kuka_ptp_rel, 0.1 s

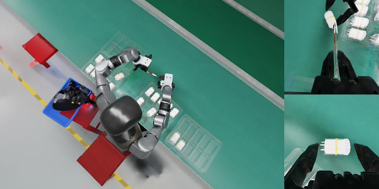R joints -66 2 25 39 19 58 9, 375 72 41, 45 45 -77, 70 -72 -1, 75. L joints -48 71 -31 12 -24 28 -73, 312 197 112, 21 -55 -81, -93 -37 1, 7. Camera 50 -86 1009, 15 19 -97, 78 -63 0

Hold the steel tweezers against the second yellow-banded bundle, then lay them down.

R: PTP_REL {A1 -0.31, A2 -0.21, A3 -0.44, A4 -1.55, A5 0.22, A6 1.83, A7 -0.10}
R: GRIP(76.7)
L: GRIP(0.0)
